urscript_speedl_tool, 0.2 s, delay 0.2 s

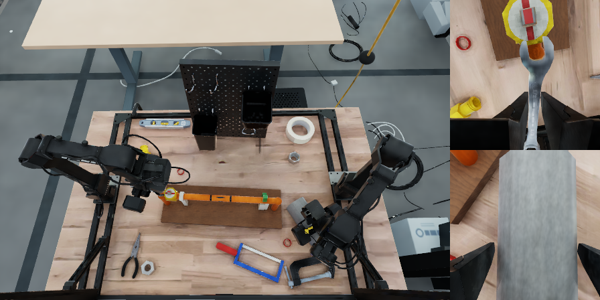R 278 986 199, -18 93 34, 87 -1 49, 79. L -284 863 286, 0 100 1, -24 1 -97, 11. Camera 1029, -3 89 45, 100 3 0

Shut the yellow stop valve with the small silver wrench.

speedl(in_tool([0.013, 0.003, -0.031, 0.00, 0.00, 0.00]), a=5) # right
rq_move(0) # right
speedl(in_tool([0.000, 0.000, 0.000, 0.00, 0.00, 0.00]), a=5) # left
rq_move(255) # left
